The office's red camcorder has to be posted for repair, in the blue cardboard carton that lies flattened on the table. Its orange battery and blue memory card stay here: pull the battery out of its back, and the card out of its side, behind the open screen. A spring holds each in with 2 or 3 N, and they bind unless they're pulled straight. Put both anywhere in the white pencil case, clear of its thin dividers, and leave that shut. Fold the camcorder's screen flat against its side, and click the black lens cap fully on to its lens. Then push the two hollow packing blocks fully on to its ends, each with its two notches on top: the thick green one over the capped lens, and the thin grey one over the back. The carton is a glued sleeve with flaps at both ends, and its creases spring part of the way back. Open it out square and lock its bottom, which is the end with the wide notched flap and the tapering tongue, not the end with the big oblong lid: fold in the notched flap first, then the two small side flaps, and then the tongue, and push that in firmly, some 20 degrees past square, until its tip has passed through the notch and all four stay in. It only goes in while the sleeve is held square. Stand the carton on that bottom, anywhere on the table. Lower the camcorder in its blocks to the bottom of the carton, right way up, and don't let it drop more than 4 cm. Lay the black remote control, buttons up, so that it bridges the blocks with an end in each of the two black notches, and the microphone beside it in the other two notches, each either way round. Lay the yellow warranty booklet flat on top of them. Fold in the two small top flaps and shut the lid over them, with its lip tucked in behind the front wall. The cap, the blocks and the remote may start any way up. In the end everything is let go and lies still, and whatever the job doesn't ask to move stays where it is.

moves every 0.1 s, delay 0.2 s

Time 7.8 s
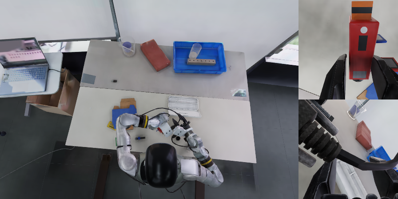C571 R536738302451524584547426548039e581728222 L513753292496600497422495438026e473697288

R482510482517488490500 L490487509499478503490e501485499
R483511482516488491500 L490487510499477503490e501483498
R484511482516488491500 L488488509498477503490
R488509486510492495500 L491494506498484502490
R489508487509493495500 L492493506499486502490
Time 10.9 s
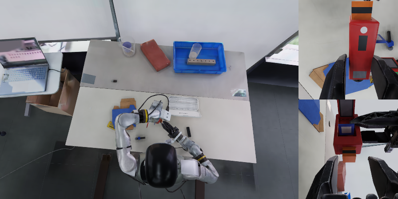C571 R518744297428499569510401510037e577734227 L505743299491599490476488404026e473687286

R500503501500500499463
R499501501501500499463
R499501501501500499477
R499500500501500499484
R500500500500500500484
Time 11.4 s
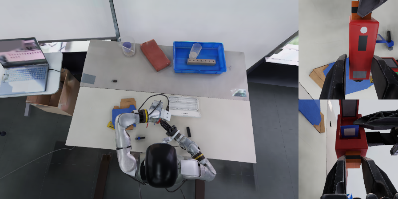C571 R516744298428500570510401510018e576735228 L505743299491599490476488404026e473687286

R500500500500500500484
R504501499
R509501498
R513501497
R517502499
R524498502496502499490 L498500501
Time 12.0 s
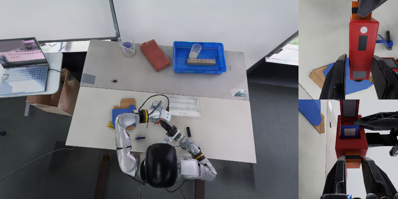C571 R518744297428500569510401510018e577734228 L506743299491599489475487404026e473687286

R528494504492502498490
R533487510486504497490
R533478515483504498490
R525481513487504500490
R525480514487505500490
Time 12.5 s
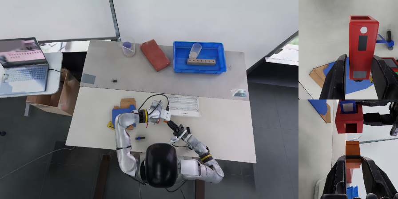C571 R530743298430514570505403525018e583726228 L505743300491599490476488404026e473687286

R528479515485505498490
R525482513488504498490
R526479515487505499490
R531478517485505498490
R526480515489505498490
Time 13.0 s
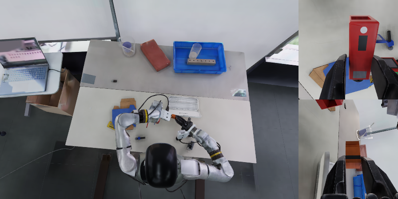C571 R539737302434531568504411545018e589714231 L505743299491599490476488404026e473687286

R527478517488505499490
R529478518485505498490
R530481522482507496490
R524488521481507497490
R514505521478508496490
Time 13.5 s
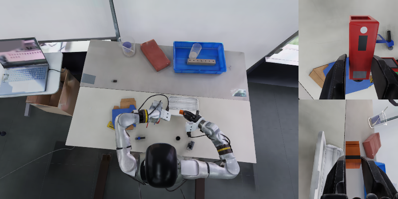C571 R551730308439551561502424565018e591705237 L505743299491599490476488404026e473687286

R507516521477508496490
R499529520475508495490
R496535520476508494490
R494537520476509492490
R495535521477509492490
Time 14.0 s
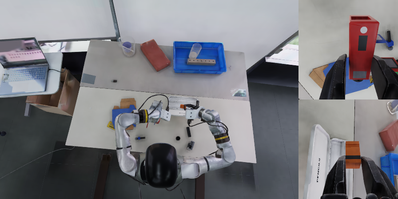C571 R549736317445571544504449586018e587707251 L505743299491599490476488404026e473687286

R495531520479508493490
R498526519483508494490
R500520516487507494490
R503509512493505496490
R503506511495504497490
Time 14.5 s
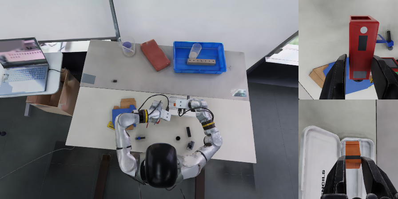C571 R544751324453585523507478597018e578712267 L505743299491599490476488404026e473687286

R501503512496504498490
R497503513496503499490
R500501511497503499490
R502500510497503499490
R500499510498503499490
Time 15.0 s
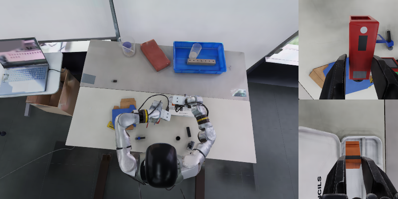C571 R542756326456589515510488599018e572713272 L505743299491599490476488404026e473687286

R499499510498502499490
R499500510498502499490
R501497509
R502495507
R503493506
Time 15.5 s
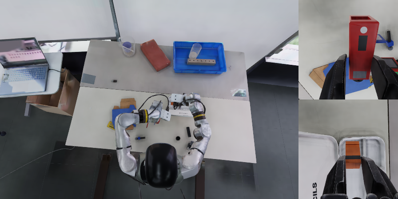C571 R541759328458590510512494599017e567713276 L505743299491599490476488404026e473687286

R501492506503501500490
R501492506
R501492506
R502494505
R501495504
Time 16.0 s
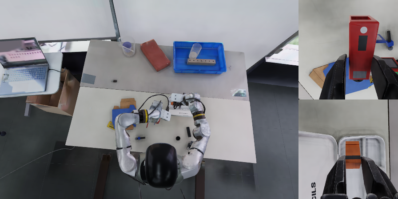C571 R542758328458590511512494599017e566713276 L505743299491599490476488404026e473687286

R500497503
R500498502
hold
hold
hold
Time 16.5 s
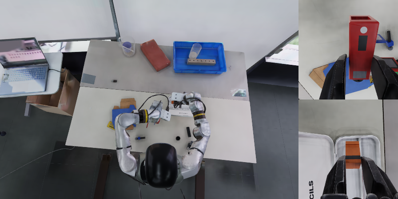C571 R542757329458590512513492599017e566712276 L505743299491599490476488404026e473687286

R499508500
R499515499
R499519498
R500518497
R499513498
R500512498
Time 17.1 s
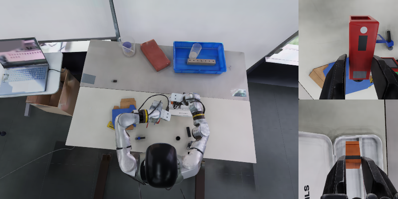C571 R542761329458590513513491599017e565714277 L505743299491599490476488404026e473687286

R500512497
R500513497
R500513497
R500513497
R501511497
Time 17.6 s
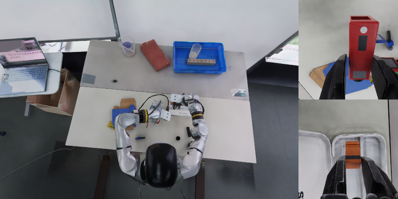C571 R542764330458590514513491599018e564715277 L505743299491599490476488404026e473687286

R501509496
R501506496
R500505496499499499514
R500504497499499499507
R501504497498500499505
